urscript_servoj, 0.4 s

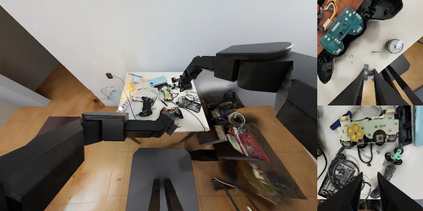R joints -72 13 109 -35 -36 56 11, 665 -134 62, 2 22 -98, 99 14 6, 35. L joints 36 -15 -93 98 44 44 -69, 383 -29 13, 11 -14 -98, -70 -72 2, 21. Torso joints 53. Base. Camera 219 26 582, 50 1 -87, 1 -100 -1
servoj([-1.2591, 0.2303, 1.9045, -0.6100, -0.6200, 0.9836, 0.1936]) # right
rq_move(167) # right
servoj([0.6303, -0.2543, -1.6309, 1.7122, 0.7730, 0.7706, -1.1986]) # left
rq_move(202) # left
set_torso([0.053])
set_base([0.000, 0.000, 0.0000])

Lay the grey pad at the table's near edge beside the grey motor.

servoj([-1.2463, 0.2178, 1.9287, -0.5719, -0.5507, 0.9842, 0.1039]) # right
rq_move(168) # right
servoj([0.6510, -0.2506, -1.6377, 1.7158, 0.7579, 0.7737, -1.2001]) # left
rq_move(212) # left
set_base([0.000, 0.000, -0.0001])
